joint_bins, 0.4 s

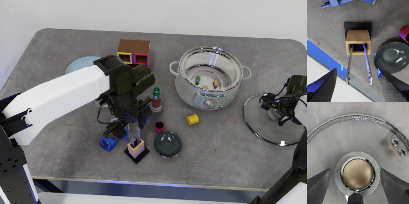R joints -24 99 60 -16 4 9, 389 -481 57, 47 -28 -84, -51 -86 0, 66. L joints -46 105 95 -79 8 -93, 224 34 145, -12 -12 -99, 74 -68 -1, 52. Camera -78 -30 726, 58 2 -81, 5 -100 1

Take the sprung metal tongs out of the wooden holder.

128 128 128 128 128 128 192 127 127 120 136 128 127 148
